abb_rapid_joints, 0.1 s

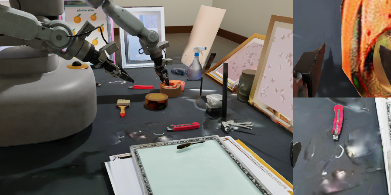R joints -110 73 28 124 12 -16 5, 302 -224 269, 81 9 -59, 11 -99 1, 92. L joints 16 -66 42 -37 -95 27 -25, 592 304 40, 33 8 -94, 23 -97 0, 54. Camera 158 -1218 600, 19 91 -38, 98 -20 0
T_ROB_R: MoveAbsJ [-110.1,72.5,28.3,123.6,12.0,-15.7,4.7], vmax, fine, tool0;
T_ROB_R: g_MoveTo 92.2;
T_ROB_L: MoveAbsJ [16.0,-65.7,42.1,-37.2,-94.8,26.7,-25.1], vmax, fine, tool0;
T_ROB_L: g_MoveTo 53.7;

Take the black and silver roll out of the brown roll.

T_ROB_L: MoveAbsJ [16.8,-62.4,41.0,-44.6,-96.6,27.1,-29.5], vmax, fine, tool0;
T_ROB_L: g_MoveTo 54.6;
